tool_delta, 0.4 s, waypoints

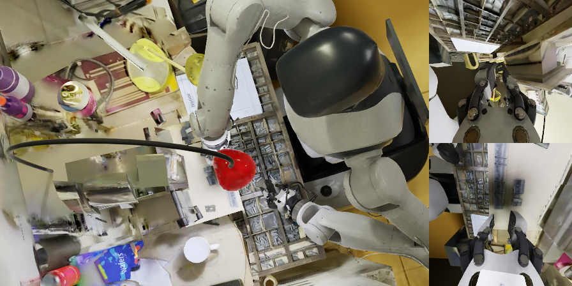R 9 1636 219, 9 96 -28, -94 -1 -33, 31. L 164 1743 129, -64 59 49, -69 -16 -71, 11. Camera 1805, 0 99 16, 100 0 0

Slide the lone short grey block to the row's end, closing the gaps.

done
